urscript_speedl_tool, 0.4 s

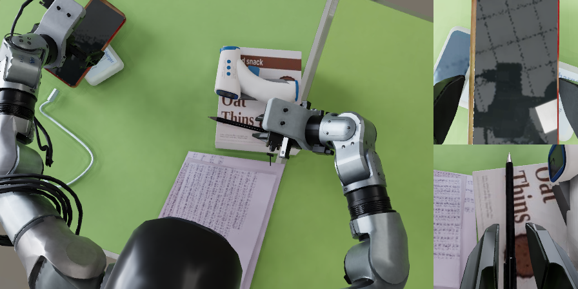R 73 887 175, -73 66 18, 25 1 97, 21. L -242 925 340, 34 83 45, 80 -1 -59, 81. Camera 966, 0 99 16, 100 0 0

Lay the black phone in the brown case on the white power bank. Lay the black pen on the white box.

speedl(in_tool([0.030, 0.000, -0.066, -0.01, -0.01, 0.00]), a=5) # right
rq_move(185) # right
speedl(in_tool([0.016, 0.002, -0.071, -0.01, -0.01, 0.00]), a=5) # left
rq_move(0) # left
